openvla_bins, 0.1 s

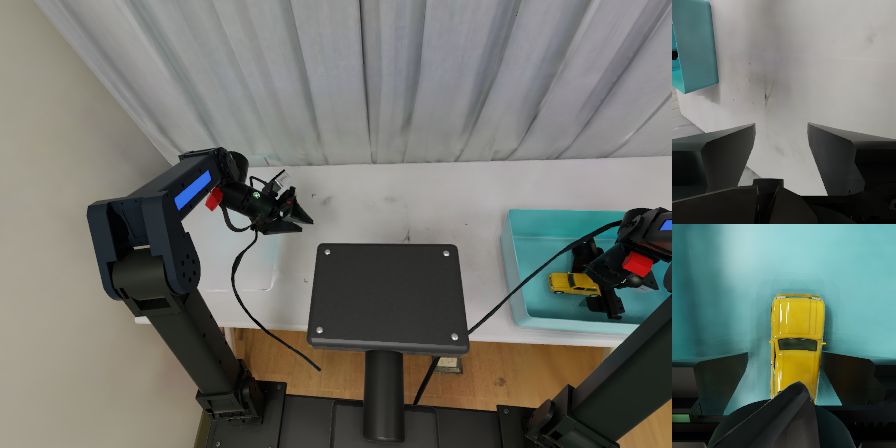R 536 143 729, 8 52 85, 12 -85 51, 70. L -72 4 714, 79 37 49, -61 37 70, 41. Camera 778, -13 -51 -85

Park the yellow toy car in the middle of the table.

128 128 128 128 128 128 89 128 128 128 128 128 128 122
